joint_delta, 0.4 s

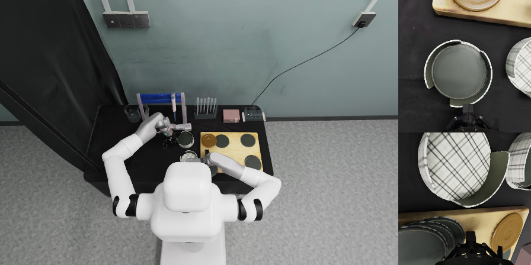R joints 40 39 -70 -111 -41 52 60, 401 -93 33, 47 12 -88, 85 22 48, 0. L joints -70 29 83 -68 -15 43 -58, 497 115 43, 6 -27 -96, -98 -20 0, 0. Camera -153 -29 1329, 49 -1 -87, 2 -100 2

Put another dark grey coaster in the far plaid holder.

R484521492466494517499500
